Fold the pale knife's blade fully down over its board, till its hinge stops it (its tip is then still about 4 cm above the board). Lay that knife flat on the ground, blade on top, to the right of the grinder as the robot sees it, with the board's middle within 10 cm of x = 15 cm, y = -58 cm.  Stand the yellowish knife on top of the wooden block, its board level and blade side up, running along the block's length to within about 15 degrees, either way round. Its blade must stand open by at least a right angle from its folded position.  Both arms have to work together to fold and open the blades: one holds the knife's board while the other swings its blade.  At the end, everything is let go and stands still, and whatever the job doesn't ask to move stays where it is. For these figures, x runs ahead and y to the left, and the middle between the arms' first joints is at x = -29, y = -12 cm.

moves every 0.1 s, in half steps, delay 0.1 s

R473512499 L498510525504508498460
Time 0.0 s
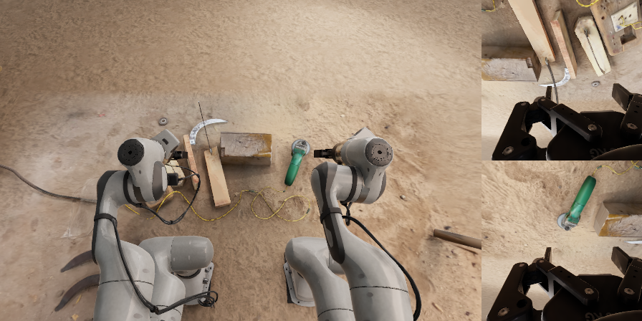C561 R579710374499586551400499500088e562671223 L427714377501587549400501500088e437669226

R446526498500496500500 L496520550505516496460
R429534499500496500500 L495530568506520493460
R436532498500496500500 L495528568506520495460
R436530500 L496520563506520495460
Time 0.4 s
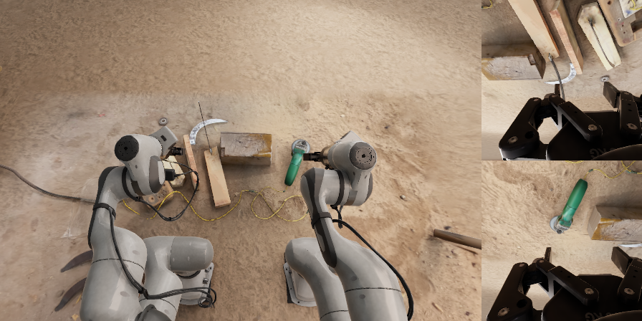C561 R569715374498586550400499498088e563672222 L427718386508586551401502511062e432663233

R461518500500498500500 L497514537505512496460
R460520498500498500500 L498514540505512496460
R449524499498496501500 L498516549507516497461
R429534497 L493528567506520493470
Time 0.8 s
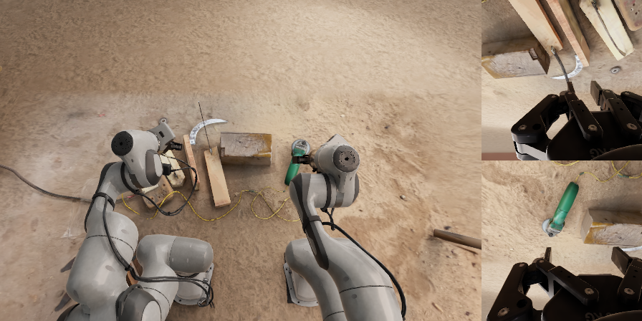C561 R559720374497587549400499495088e564672222 L426722395515583553403504522026e425657242

R457520502 L497518547503514497479
R461518502500498500500 L497512543505514496488
R450524501498496501500 L494516546506516495500
R428534500498494501500 L493530567506520493500
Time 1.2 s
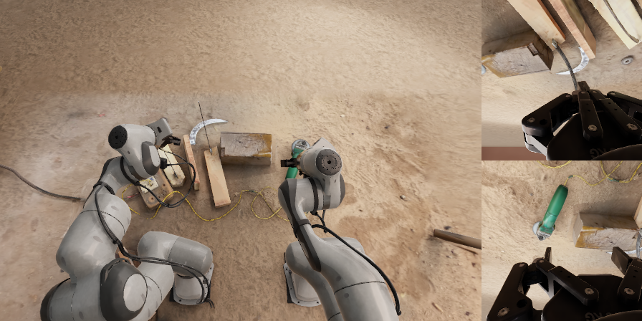C561 R549725373496587549400499493088e566671223 L425726405524581554406506533000e418652254

R457522502 L498518549503512497500
R461520500 L498510545505512496500
R449524499499498498500 L494516544506518495500
R429534499499496498500 L492530565506522495500
